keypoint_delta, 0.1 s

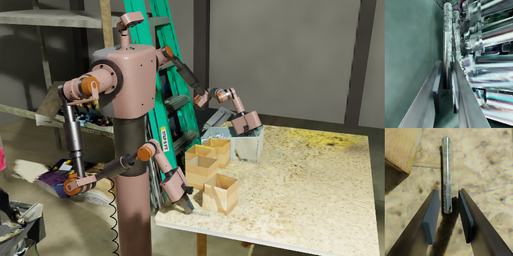R -11 843 1385, 48 87 -15, -27 -1 -96, 21. L 328 803 1971, 41 86 -30, -79 50 36, 9. Camera 862, 0 34 94, 100 0 0

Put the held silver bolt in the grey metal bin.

R500501500499500496501500504 L502498499506497498492505504
